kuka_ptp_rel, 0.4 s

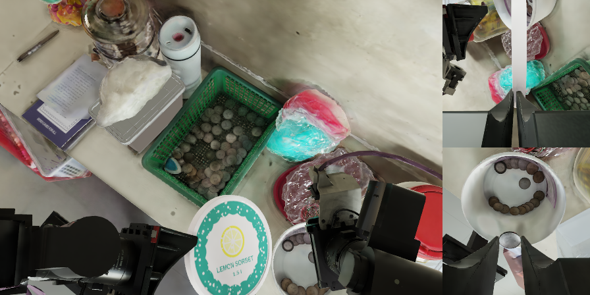R joints 16 86 79 -71 -7 -28, 263 -149 179, 17 18 -97, 71 -71 -1, 24. L joints -50 42 53 -51 11 98, 157 42 258, 33 -70 -63, -28 56 -78, 2. Camera 169 -12 795, 24 18 -95, 57 -82 -1

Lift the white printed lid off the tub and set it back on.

R: PTP_REL {A1 -0.63, A2 0.32, A3 -12.65, A4 12.96, A5 -0.13, A6 -0.59}
R: GRIP(21.5)
L: PTP_REL {A1 -1.88, A2 4.91, A3 4.09, A4 -7.26, A5 -3.39, A6 0.09}
L: GRIP(0.0)
